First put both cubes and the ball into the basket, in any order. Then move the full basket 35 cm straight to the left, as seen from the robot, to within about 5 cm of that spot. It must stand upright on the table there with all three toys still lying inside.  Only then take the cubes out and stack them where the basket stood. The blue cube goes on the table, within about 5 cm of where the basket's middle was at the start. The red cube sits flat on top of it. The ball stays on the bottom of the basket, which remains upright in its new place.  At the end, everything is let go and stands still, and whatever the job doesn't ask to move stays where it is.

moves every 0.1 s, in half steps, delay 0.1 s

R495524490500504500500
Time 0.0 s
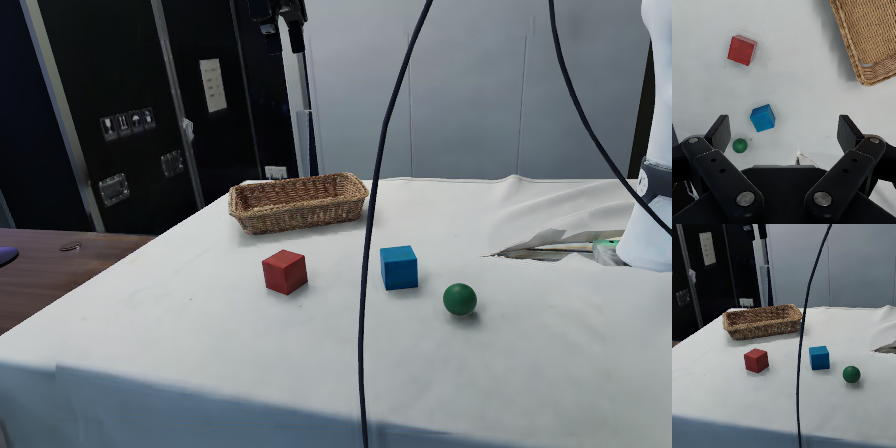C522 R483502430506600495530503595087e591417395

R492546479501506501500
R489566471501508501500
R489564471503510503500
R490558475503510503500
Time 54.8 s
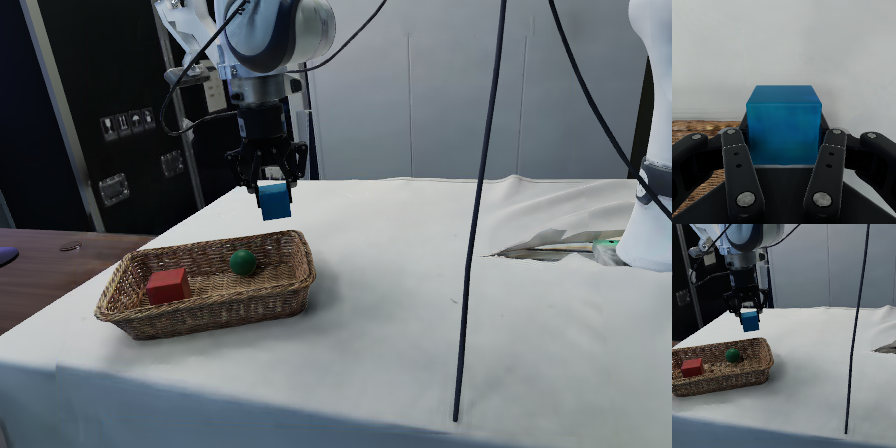C522 R469562435500600501599499517051e561433393

R504510563
R504510563
R503510565
R504510563
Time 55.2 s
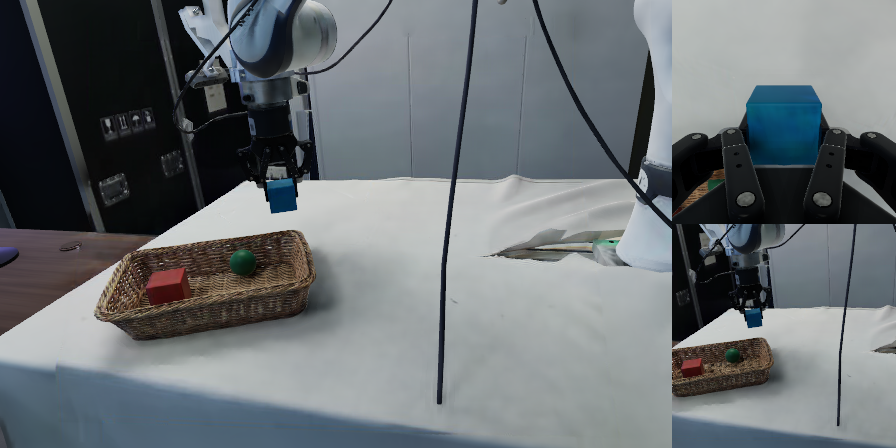C522 R470564449500600501599500517051e558436397

R504510563
R505510566
R503512565
R503516565
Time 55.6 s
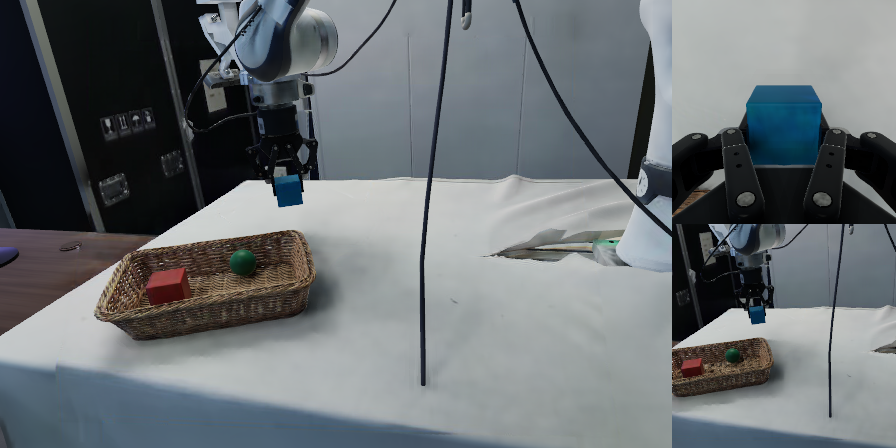C522 R472566463500600501599499517051e555440403

R503520562
R503524559
R501528552
R501530541
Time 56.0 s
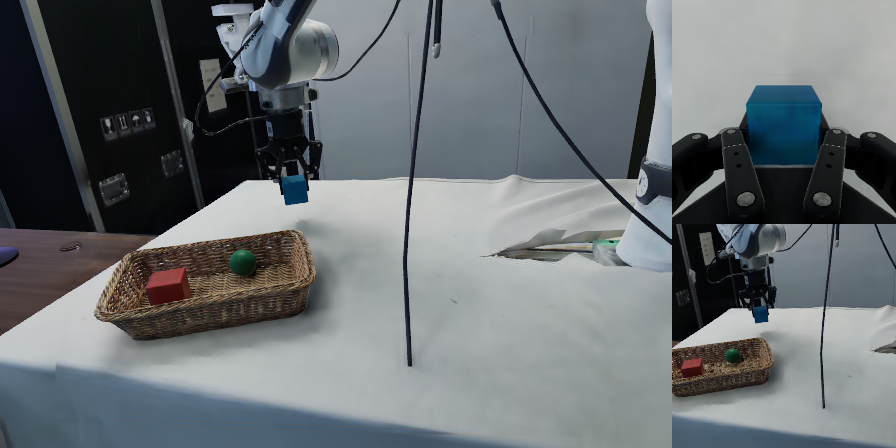C522 R473570476501600501599499517051e552445409

R499526528
R498524514
R496520507
R496522504
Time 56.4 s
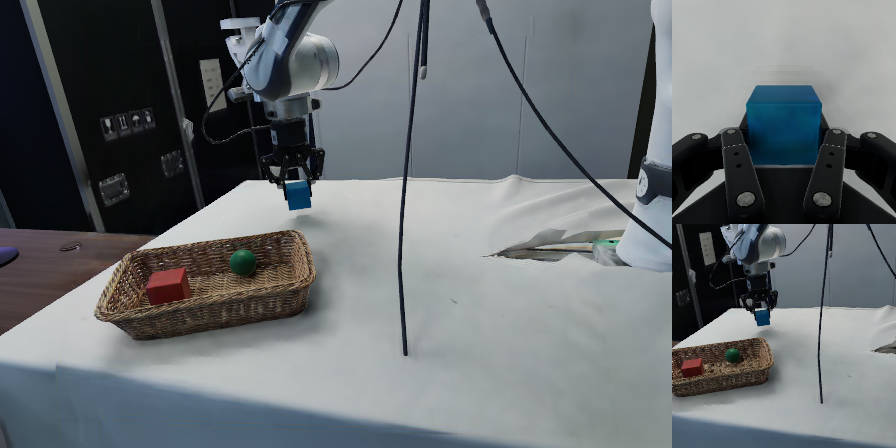C522 R474576482501600501599499517051e550450413

R497518506
R499512504
R499510501
R496512499
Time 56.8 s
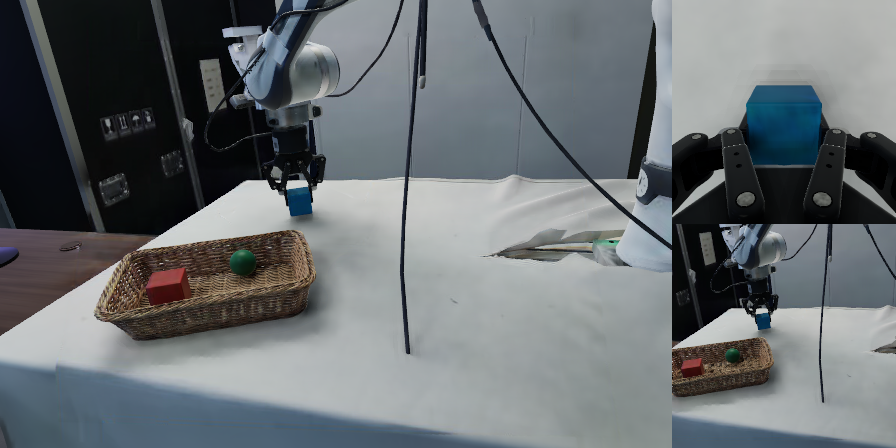C522 R474579483501600501599499517051e549452414

R496516499
R497512500
R499504501499500501537
R497500500499500501537
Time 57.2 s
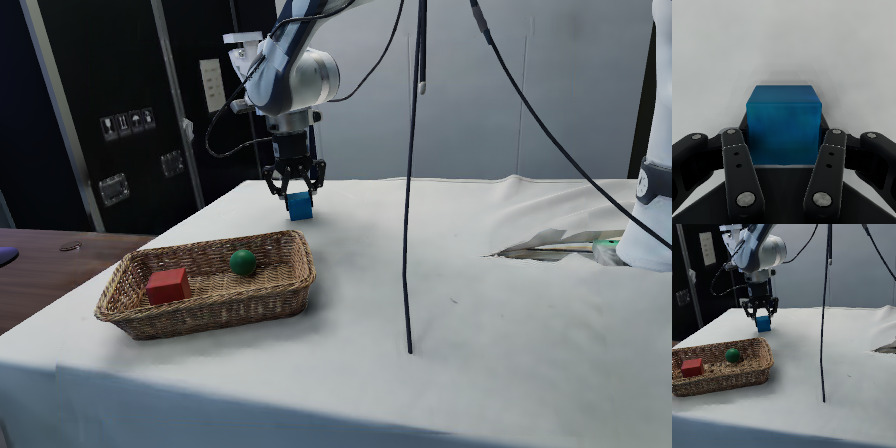C522 R473582483501600501599499517051e548454414

R499500499499500501537
R499500499497500500529
R499500499497500500520
R499500499499500501511
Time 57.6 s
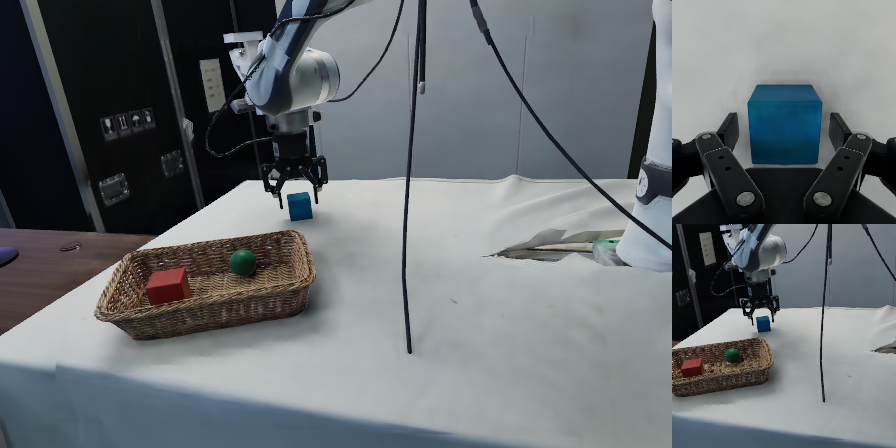C522 R473582483501600500599499517080e548454414

hold
hold
hold
hold
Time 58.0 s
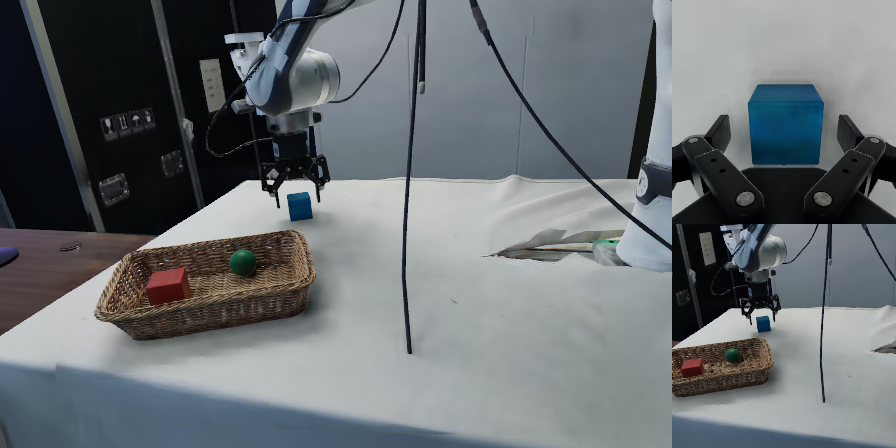C522 R473582483500600500599500517087e548454415

hold
hold
hold
hold
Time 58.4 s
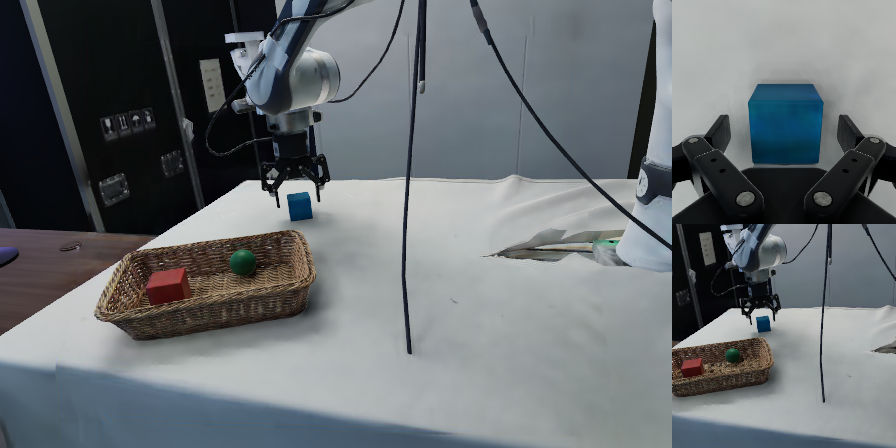C522 R473582483500600500599500517087e549453414

hold
R500474500
R500448500
R493438480499498499488
R487448464500498497488
R478474447501500499491
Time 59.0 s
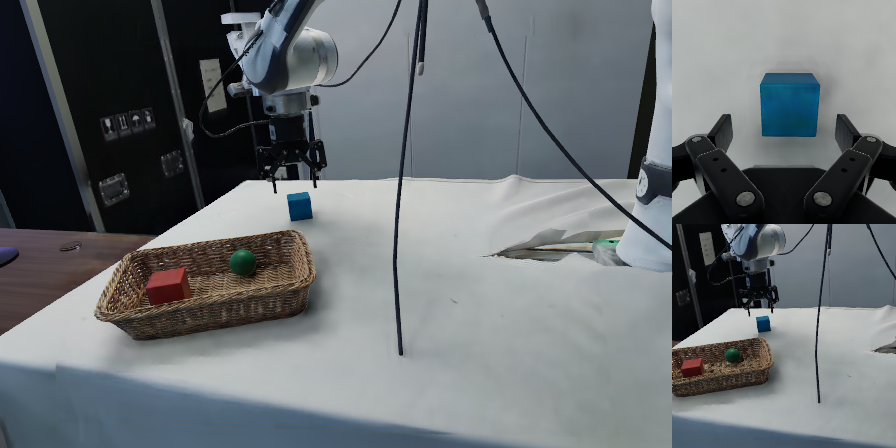C522 R472572481499600499598501517080e551449412

R476482443
R478484444
R478486447
R475490445
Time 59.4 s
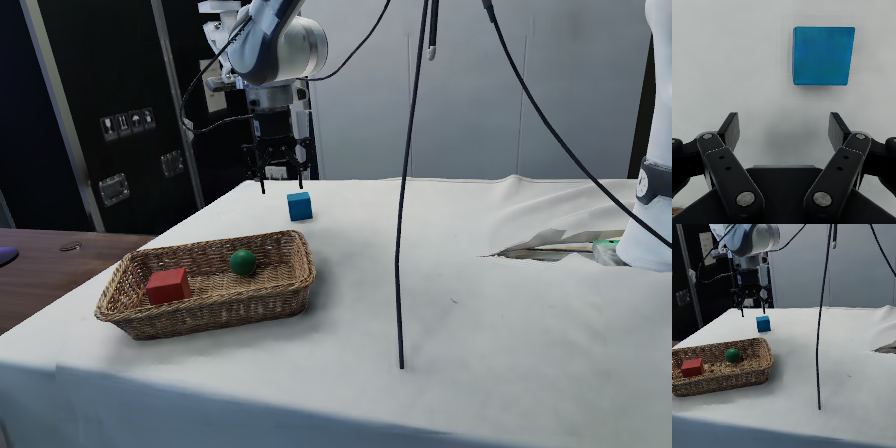C522 R466568469499600499598501517075e552445407

R473494440
R473492440
R475492442
R476492443
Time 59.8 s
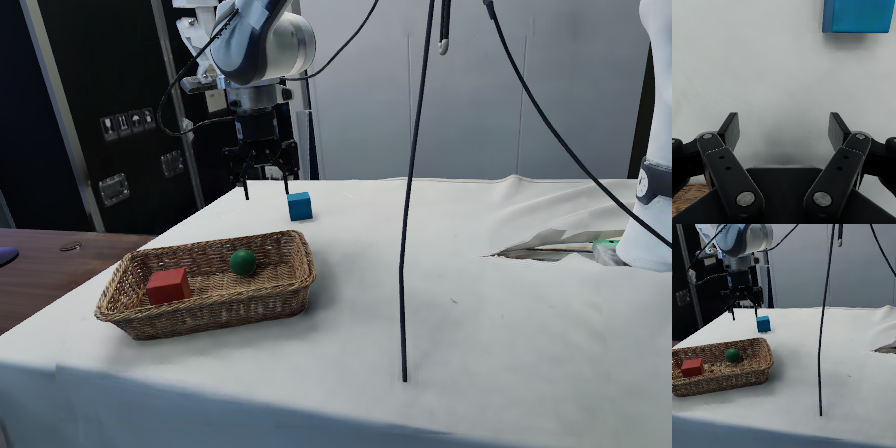C522 R461566456500600500598501518075e551444401

R475492442
R475494442
R473492443
R473492443
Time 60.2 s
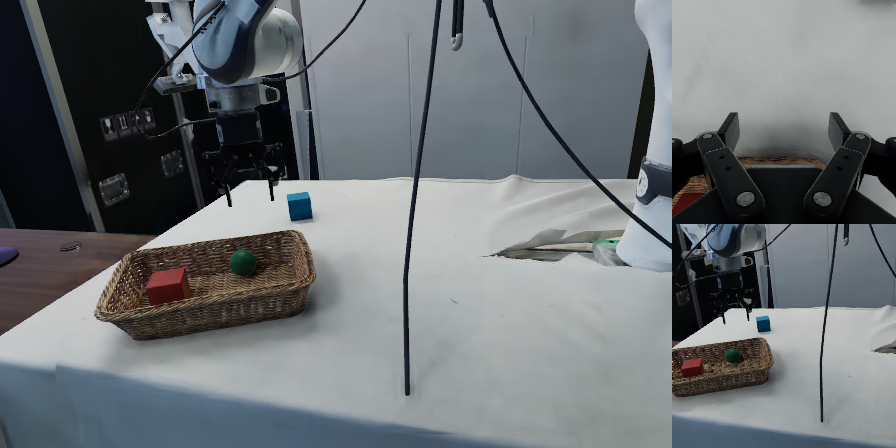C522 R455565443500600500598501518075e551444397

R472492445501498499500
R472494442
R470496443
R472496445
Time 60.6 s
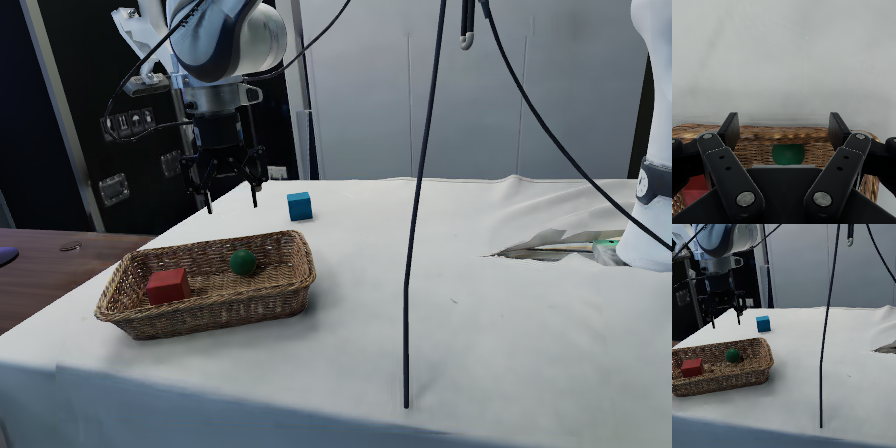C522 R449563431500600500598500519075e550444392

R472494445
R472492445
R470494443
R470496443
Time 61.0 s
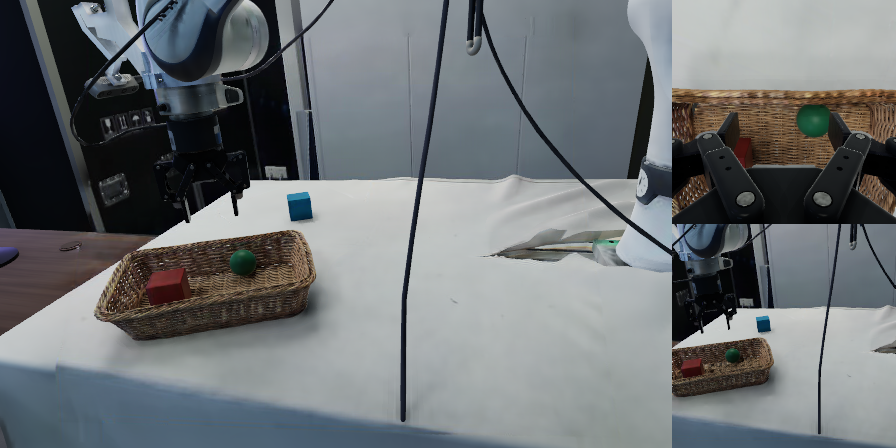C522 R444561418500600500598500519075e549446388

R472498445
R483498468
R485500475
R486504477
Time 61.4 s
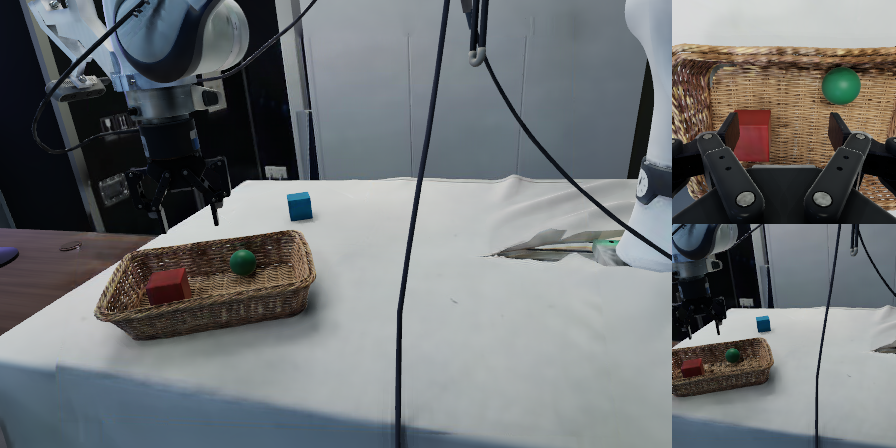C522 R439561408500600500598500519075e547448385

R481504467
R486504474
R489504485
R491506492
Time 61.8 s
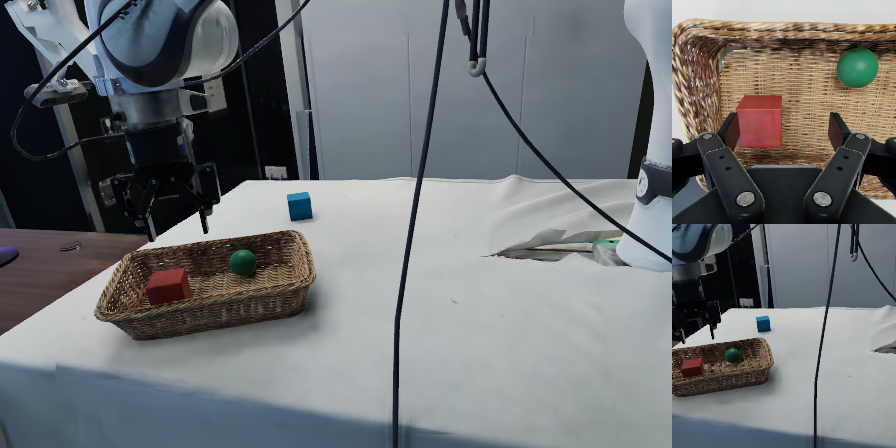C522 R436561402500600500598500519075e546450383

R491506489
R491506486
R494504489
R494504489
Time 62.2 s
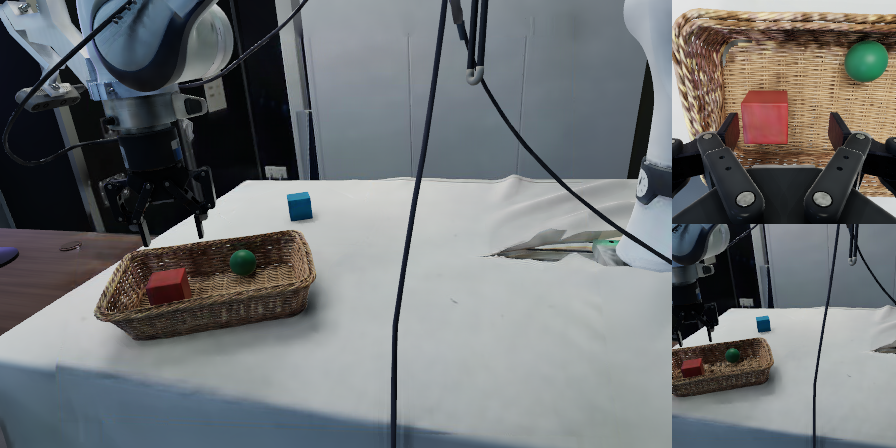C522 R435562400500600500598500519075e545452382

R494506489
R494504495
R496502499
hold
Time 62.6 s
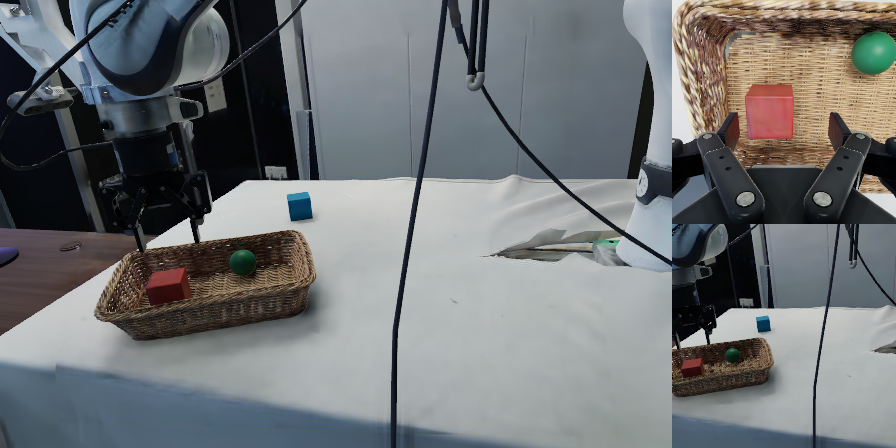C522 R434563398500600500598500519075e544453382

hold
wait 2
R492520488
R487538472
R489534476
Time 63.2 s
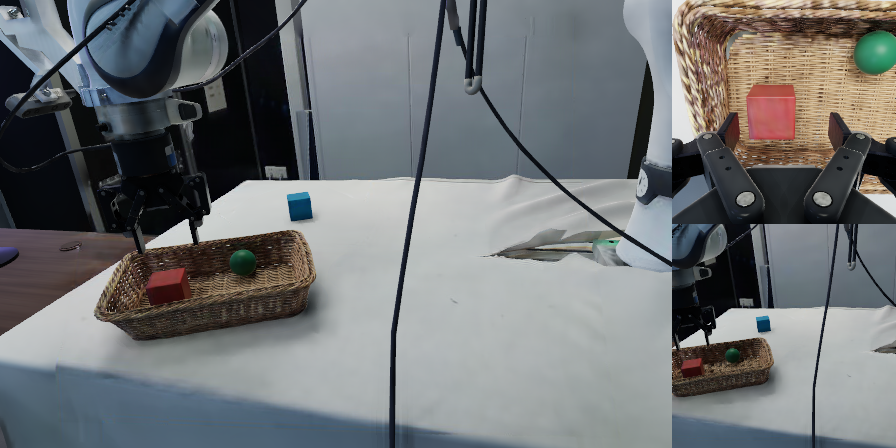C522 R433565397500600500598500518075e544454381

R490532488
R494524497
R494532495
R495534493
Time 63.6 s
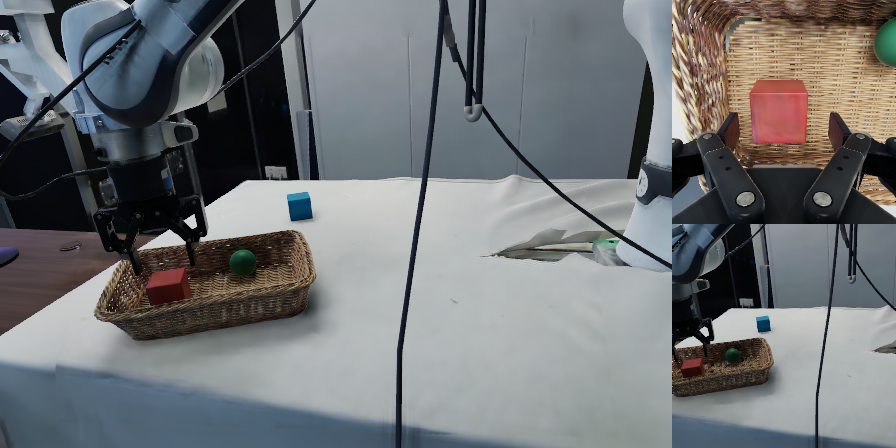C522 R432572394501600500598499518075e541458380

R496524496
R497514500
R497514500
R499512499
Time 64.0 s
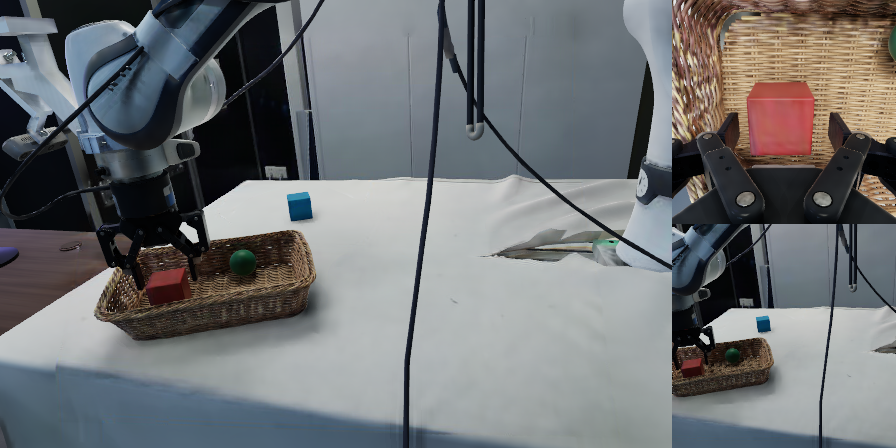C522 R432577393501600501598499518075e540461380

R497512497
R497512497
R497512500
R497510500499498501460
